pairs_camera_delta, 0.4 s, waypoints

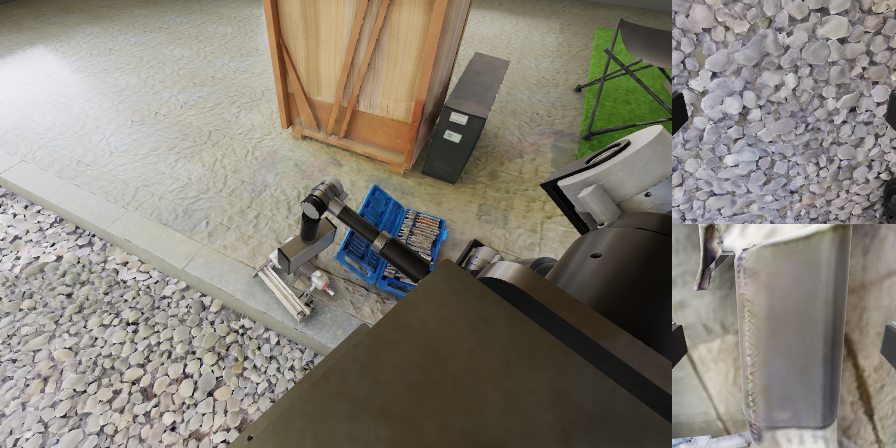R -90 116 916, -14 51 85, 74 -51 43, 79. L -620 399 460, 0 65 76, 75 -50 43, 82. Base. Head -42 50. Camera 822, 0 -64 -77

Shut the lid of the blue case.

R: position x=+13 y=-42 z=-63 rotation rx=+0.0 ry=+1.1 rz=+0.7 grip=+1 | L: position x=+0 y=+0 z=+0 rotation rx=-0.1 ry=+0.0 rz=+0.0 | base forward=+0 left=+0 turn_left=+0.0 | head pan=+0.1 tilt=+0.0
